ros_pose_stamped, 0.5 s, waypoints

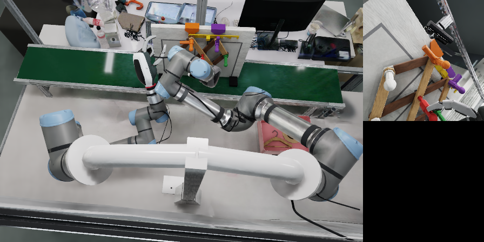R 639 -29 466, 91 33 -23, 0 -58 -81, 14, tips -36 114 196, -34 144 198, -24 122 123, -46 121 109, -64 115 91. L 595 181 673, 53 -64 56, 33 76 56, 49, tips 39 99 200, 35 162 201, 26 121 119, 47 120 105, 66 113 87. Camera -203 24 1623, 40 3 -92, 8 -100 0
right_pose: {position: {x: 0.6391, y: -0.0294, z: 0.4663}, orientation: {x: -0.745, y: 0.249, z: -0.485, w: 0.384}}
right_gripper: {position: 0.0139}
right_thumb: {thumb_x: -0.0361, thumb_y: 0.1136, thumb_z: 0.1965}
right_index: {index_x: -0.0344, index_y: 0.1441, index_z: 0.1975}
right_middle: {middle_x: -0.0244, middle_y: 0.1216, middle_z: 0.1232}
right_ring: {ring_x: -0.0455, ring_y: 0.1210, ring_z: 0.1088}
right_little: {little_x: -0.0639, little_y: 0.1151, little_z: 0.0905}
left_pose: {position: {x: 0.5955, y: 0.1811, z: 0.6725}, orientation: {x: 0.338, y: 0.327, z: -0.062, w: 0.880}}
left_gripper: {position: 0.0491}
left_thumb: {thumb_x: 0.0389, thumb_y: 0.0986, thumb_z: 0.1997}
left_index: {index_x: 0.0349, index_y: 0.1615, index_z: 0.2010}
left_middle: {middle_x: 0.0262, middle_y: 0.1210, middle_z: 0.1195}
left_ring: {ring_x: 0.0474, ring_y: 0.1199, ring_z: 0.1052}
left_little: {little_x: 0.0657, little_y: 0.1133, little_z: 0.0873}

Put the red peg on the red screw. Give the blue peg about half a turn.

right_pose: {position: {x: 0.6482, y: -0.0294, z: 0.4683}, orientation: {x: -0.745, y: 0.249, z: -0.485, w: 0.384}}
right_gripper: {position: 0.0000}
right_thumb: {thumb_x: -0.0361, thumb_y: 0.1134, thumb_z: 0.1966}
right_index: {index_x: -0.0344, index_y: 0.1440, index_z: 0.1975}
right_middle: {middle_x: -0.0243, middle_y: 0.1216, middle_z: 0.1231}
right_little: {little_x: -0.0640, little_y: 0.1150, little_z: 0.0907}
left_pose: {position: {x: 0.5953, y: 0.1810, z: 0.6724}, orientation: {x: 0.338, y: 0.327, z: -0.062, w: 0.880}}
left_gripper: {position: 0.0571}
left_thumb: {thumb_x: 0.0390, thumb_y: 0.0992, thumb_z: 0.1994}
left_index: {index_x: 0.0351, index_y: 0.1608, index_z: 0.2008}
